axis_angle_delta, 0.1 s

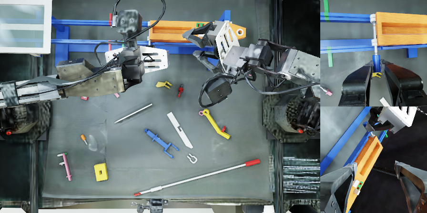R 166 -90 280, 31 73 -61, 45 45 77, 60. L 171 19 200, 49 -24 -84, -4 -97 25, 11. Camera 10 -13 839, 2 0 -100, 0 -100 0

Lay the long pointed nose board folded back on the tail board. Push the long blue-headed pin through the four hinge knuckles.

right position: 0.0 0.0 0.0; gripper: 6.1
left position: 1.4 0.0 0.0; rotation: -0.03 -0.11 0.99 0.6; gripper: 0.0
